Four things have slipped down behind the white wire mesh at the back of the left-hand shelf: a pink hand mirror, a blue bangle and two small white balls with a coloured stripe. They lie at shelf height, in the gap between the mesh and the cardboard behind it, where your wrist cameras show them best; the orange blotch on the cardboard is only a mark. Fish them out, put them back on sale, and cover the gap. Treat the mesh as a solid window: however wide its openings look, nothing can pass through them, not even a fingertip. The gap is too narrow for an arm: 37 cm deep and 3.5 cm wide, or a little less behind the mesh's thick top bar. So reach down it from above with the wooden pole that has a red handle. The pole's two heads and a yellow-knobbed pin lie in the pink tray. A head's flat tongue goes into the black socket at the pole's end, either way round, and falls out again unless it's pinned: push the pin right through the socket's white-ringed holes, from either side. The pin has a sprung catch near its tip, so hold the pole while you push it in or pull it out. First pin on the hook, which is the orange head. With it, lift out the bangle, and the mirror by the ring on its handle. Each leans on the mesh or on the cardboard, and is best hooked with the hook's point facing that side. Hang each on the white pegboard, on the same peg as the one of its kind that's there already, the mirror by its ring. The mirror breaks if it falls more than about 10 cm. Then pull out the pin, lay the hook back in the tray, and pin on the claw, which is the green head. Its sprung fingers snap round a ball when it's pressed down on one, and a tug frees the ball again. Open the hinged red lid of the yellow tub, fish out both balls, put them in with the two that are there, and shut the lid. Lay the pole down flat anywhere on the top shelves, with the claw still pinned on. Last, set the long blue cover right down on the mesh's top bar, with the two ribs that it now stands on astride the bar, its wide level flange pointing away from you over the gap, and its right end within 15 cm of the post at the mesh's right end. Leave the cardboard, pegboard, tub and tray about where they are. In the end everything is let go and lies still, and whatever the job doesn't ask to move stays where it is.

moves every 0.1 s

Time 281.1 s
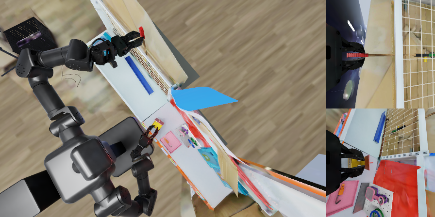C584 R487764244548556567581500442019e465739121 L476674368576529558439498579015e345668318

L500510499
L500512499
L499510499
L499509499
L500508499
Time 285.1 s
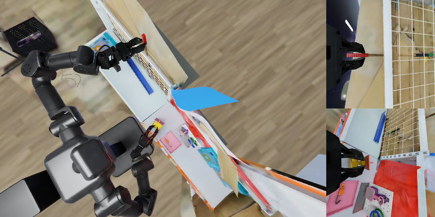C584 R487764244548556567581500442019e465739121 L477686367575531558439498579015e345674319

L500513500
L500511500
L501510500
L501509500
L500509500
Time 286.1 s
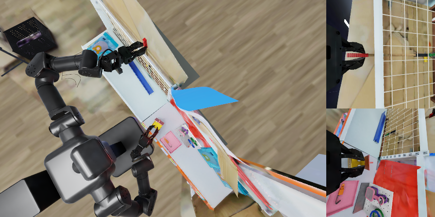C584 R487764244548556567581500442019e465739121 L477696367575531558439498579015e344679319

L501491500
L501482500
L500474501
L500471501
L501471501
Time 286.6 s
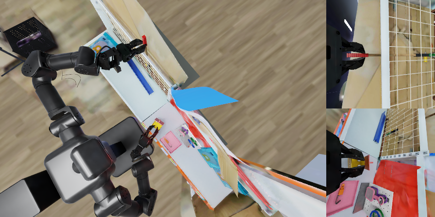C584 R487764244548556567581500442019e465739121 L477689367575532558439499580015e345674319

L501471502
L500481502
L500490501
L500497500
L500497500
L500497501
L500497501
L500497500
L500497500
L501497500
L501497500
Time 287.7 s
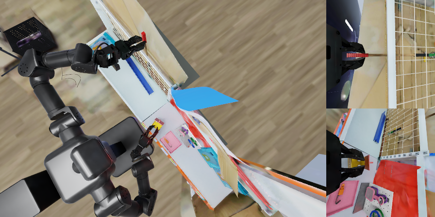C584 R487764244548556567581500442019e465739121 L477682367575531558439498579015e345670318

L500498500
hold
hold
L500497500
L500497500
L501497500
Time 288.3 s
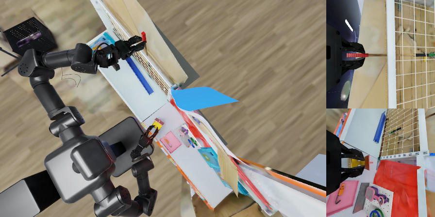C584 R487764244548556567581500442019e465739121 L477682367575531558439498579015e345670318

L501498500
L500498501
hold
hold
hold
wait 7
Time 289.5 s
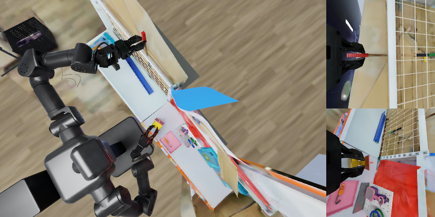C584 R487764244548556567581500442019e465739121 L477682367575531558439498579015e345669318

hold
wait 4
R500499504501498500525 L500494500
R501498507501496500525 L500488500
R503496508501496499519 L500484500
R503495509502496498508 L499485500
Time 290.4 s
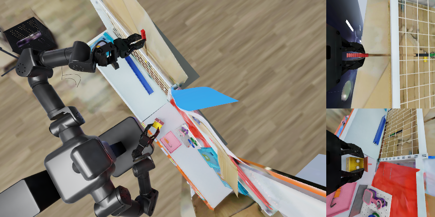C584 R487763247545555570584500446043e467739121 L477678367575531558439498579015e345666318

R503496510502496499500 L499485500
R502497509501496499500 L500484500
R502497507501496499500 L500487500
R502497507501496499500 L500487500
R502497508501496499500 L500487499501500500490
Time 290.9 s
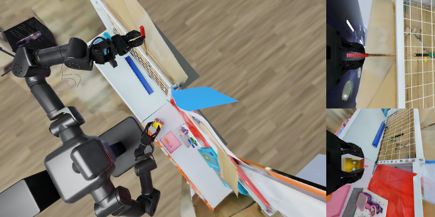C584 R488762251540553575588501452044e470737122 L477671367575531558439498580015e346662317

R502496509502496499500 L500484499
R502496509502496499500 L501485499
R502496509501496499500 L501484500
R502496510501496499500 L501485500
R502497508501497499500 L500488499
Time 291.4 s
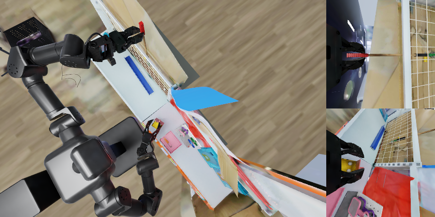C584 R488760256535550579591501459044e473736124 L477663367575530558439498579015e347656316

R501497508502497499500 L501488498
R500496509502496499500 L502487498501500500490
R501497509501496499500 L502485498
R503496509501496499500 L502487498
R502496509502495499500 L502486498501500501490
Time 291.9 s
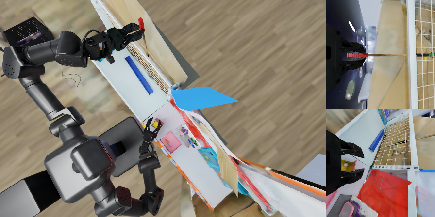C584 R488759259530548582594501465044e475736125 L478657366575530559439497579015e348652314

R502496509502496499500 L502486498
R502498507501497499500 L502489498
R501496509501496499500 L502490498501499501490
R501496510502496499500 L503489497
R502495510502496499500 L503487497
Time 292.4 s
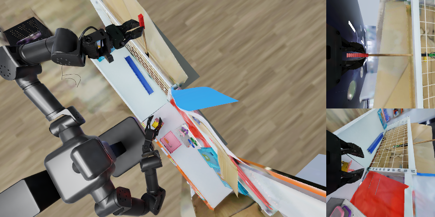C584 R489757264524545586596500473044e478735127 L479649364575529559439495579015e350645312

R501496509501496500500 L502488497501500501490
R502495509501496499500 L502488497
R501496510502496499500 L503487497501500501490
R501497509502496499500 L503488497
R501498505 L503489497
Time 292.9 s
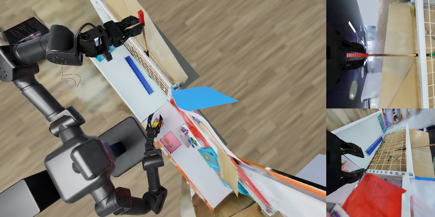C584 R490755268519543588598500480044e480734128 L480642363575529560439493579015e352640309

R501498502 L503489497501500501490
L503487497
L503488497501500501490
L502488497
L502488497501500501490
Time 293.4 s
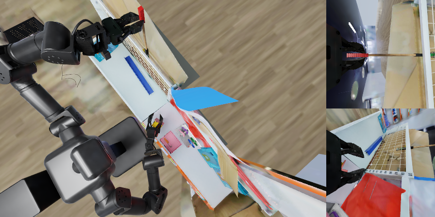C584 R490755268519543589598499480044e481733129 L481636361574529560439492579015e353635307

L503489497
L503488497501500501490
L503489497
L503487497501500501490
L503488497
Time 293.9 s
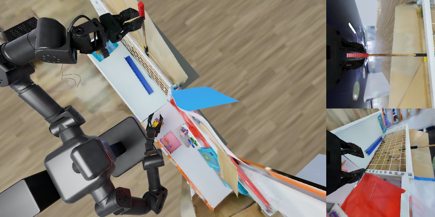C584 R490755269519543589598499480044e481733129 L482628359574529561440489579015e356630304

L503487497501500501490e507494497
L503488497
L503490498
L501490496502500500490
L500489494
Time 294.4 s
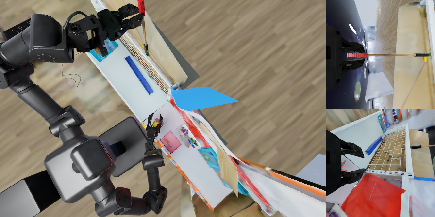C584 R490755269518543589598500480044e481734129 L483623358574528561440488579015e358628302

L499487493502500500490
L498486493
L497487494502500499490
L498486494
L498486494502500499490
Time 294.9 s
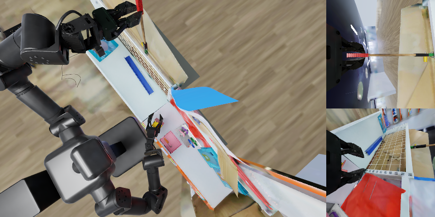C584 R490755269518543589598500480044e481734129 L482616354575525561440486579015e358626299

L497486493503500499490
L496487493503500499490
L496488492
L496488492502500499490
L495487492503500498490
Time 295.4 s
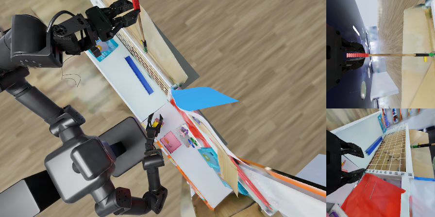C584 R490755269518543589598500480044e481734129 L480610351575521562440484578015e357624297

L495488492503500499490
L496487493502500499490
L497490495
L495492494501500499490
L494492492502500499490
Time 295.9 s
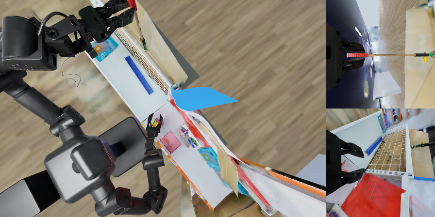C584 R490755269518543589598500480044e481734129 L478604347576518563440482578015e355624296

L493490491502501498490
L493490491
L493490492
L493489491501501499490
L493490492502501498490
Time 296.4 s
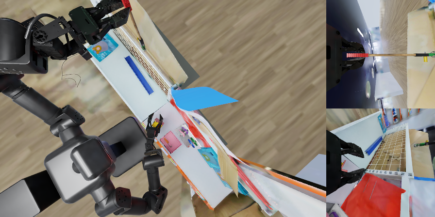C584 R490755269518543589598500480044e481734129 L474600343577515562441482579015e352624295

L492494490
L491497489500501499490
L491498488
L491499489500501500490
L491499488500502500490
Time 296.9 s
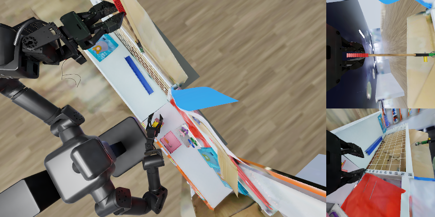C584 R490755269518543589598500480044e481734129 L470598337579514560443482580015e348626294

L490498488
L490498488500502499490
L492498490
L494501490500502499490
L495503487499502500490
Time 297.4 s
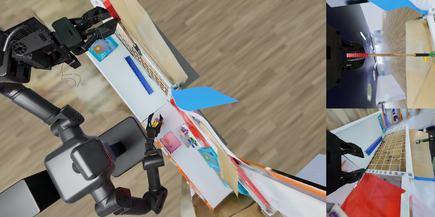C584 R490755269518543589598500480044e481734129 L466598332581513558445483582015e344628295

L494504487499503500490
L494503487500503499490
L494504487500503499490
L494503487499503500490
L498506489499503500490
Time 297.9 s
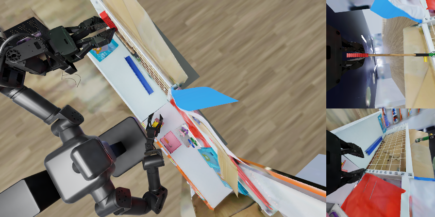C584 R490755269518543589598500480044e481734129 L463600326584514553449484585015e341631296

L502508490499503500490
L504512490499504501490
L504511491499504501490
L504511491499504501490
L504511490499504501490
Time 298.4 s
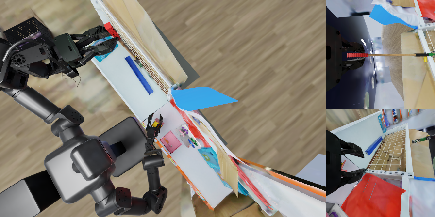C584 R490755269518543589598500480044e481734129 L465605320587516546456485588015e340634298

L503507494
L503506494500503500490
L505509492499504500490
L506512491499504501490
L506512491499504501490
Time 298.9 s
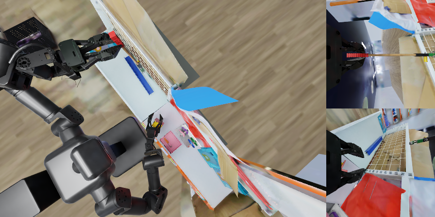C584 R490755269518543589598500480044e481734129 L467609316590517540462486591015e339637300

L506513492499504501490
L506513492499504501490
L505510494499503501490
L505510494499503501490
L506511493499503501490
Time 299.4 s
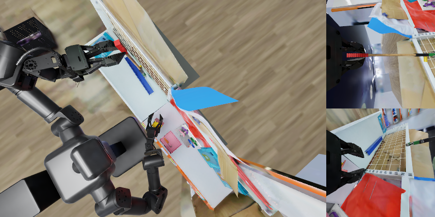C584 R490755269518543589598500480044e481734129 L469614313592518535467487594015e339639302

L507513492499504501490
L507513491499504501490
L507514492498504501490
L507513492498504501490
L505511494499503501490
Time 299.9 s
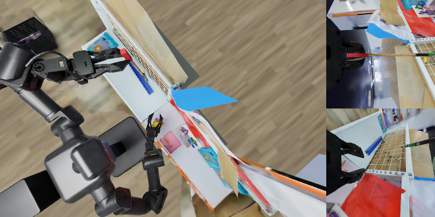C584 R490755269518543589598500480044e481734129 L472619309594520528474488596015e340641304

L505511494499503501490
L506512492499503501490
L507513492499504501490
L507513492499504501490
L507513492499504501490
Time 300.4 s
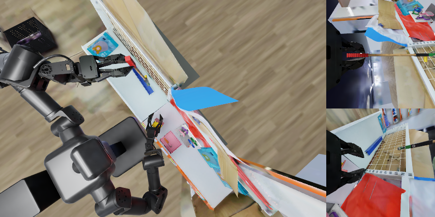C584 R490755269518543589598500480044e481734129 L474624305595521522480489597015e340643306

L507513491499504501490
L506512494499503501490
L506512494499503501490
L506512493499504501490
L507513492498504501490
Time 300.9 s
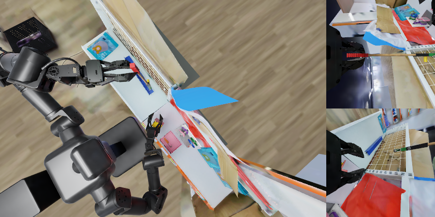C584 R490755269518543589598500480044e481734129 L477629300596522515487490599015e341645308

L507513492498503501490
L507514492499503502490
L507515492499504502490
L506513493499504501490e505506506
L506513494499503501490
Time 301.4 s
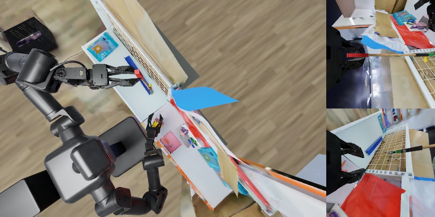C584 R490755269518543589598500480044e481734129 L480635296597524508494491599015e343647309

L507513492499503501490
L507514491499504501490
L507514492498504502490
L507513493498504502490
L507514492499504501490
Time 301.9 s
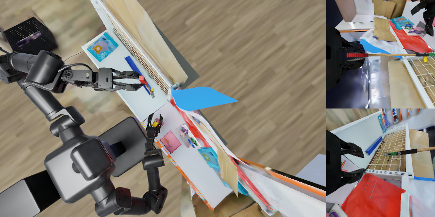C584 R490755269518543589598500480044e481734129 L483640292597525501501493600015e344648311

L507514493499503501490
L507515493498503502490
L507514493499503502490
L507515492499503502490
L507515492499504501490
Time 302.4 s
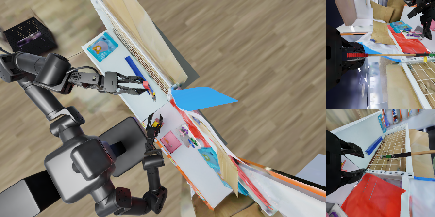C584 R490755269518543589598500480044e481734129 L486645287596526495507494600015e346648312

L507515492499504501490
L507515493498503502490
L507513493498503502490
L505510495
L504510496499502501490
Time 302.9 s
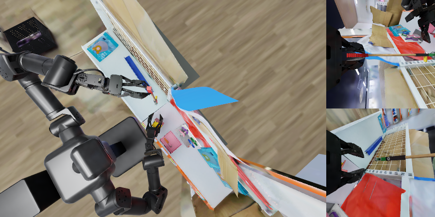C584 R490755269518543589598500480044e481734129 L489649284596527489513496599015e348648312

L505510495
L505511496499502501490
L504510496
L504509496499502501490
L504509496
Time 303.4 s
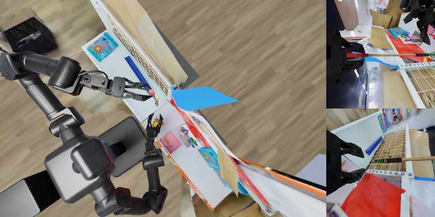C584 R490755269518543589598500480044e481734129 L491652281595527485516497599015e349647313

L504509498499501502490
L503508497499501502490
L503506498499501501490
L503506498
L503507498500501501490
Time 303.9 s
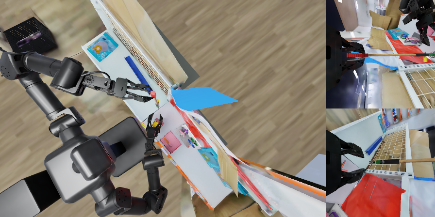C584 R490755269518543589598500480044e481734129 L492654280595528484518497598015e350647313

L502508497500502501490
L502507497
L503507498499501501490
L503507498
L503507498499501501490
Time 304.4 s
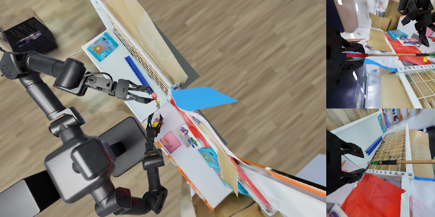C584 R490755269518543589598500480044e481734129 L493656279594528481520498598015e351646313

L503507498
L502506498
L501505499
L501503500
L501503501
L501503501
L501503501
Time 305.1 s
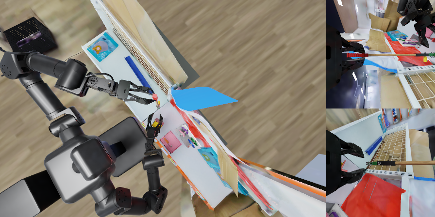C584 R490755269518543589598500480044e481734129 L494657278594529480521498598015e352646313

L500503501
L500503501
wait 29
R501502505
R502504511
R502503511
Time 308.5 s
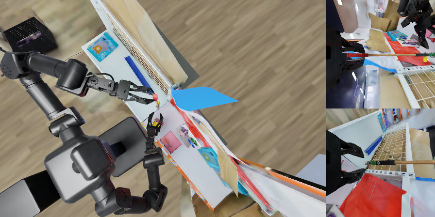C584 R490756270519543589598500480044e481734131 L494658278594529480521498598015e352646313

R502503511
R503503513
R501503511
R501503511
R502505512
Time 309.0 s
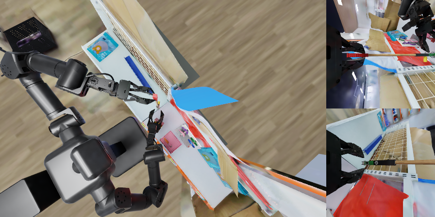C584 R492758276519543588598500480044e481736136 L494658278594529480521498598015e352646313

R502504512
R501503511
R501502508
R500502504
R500500502500500500460
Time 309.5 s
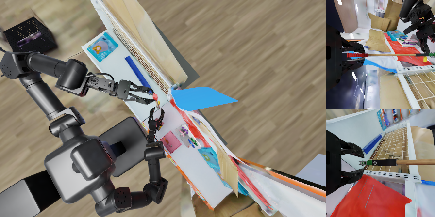C584 R492759280519543589598500480040e481737140 L494658278594529480521498598015e352646313

R499500501500500500460
R500500500500500500465
R500501500500500500480
R500501500500500500480
R500501500500500500480
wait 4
L500494500
L500489500
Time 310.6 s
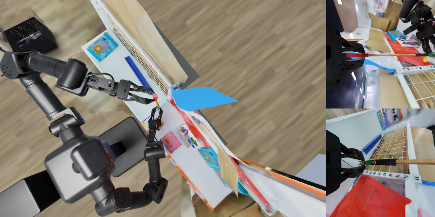C584 R492759281518542589598500480021e481737140 L494658278593530481521499598015e352646313

L500483500
L500479500
L500480500
L500486499
L497488503
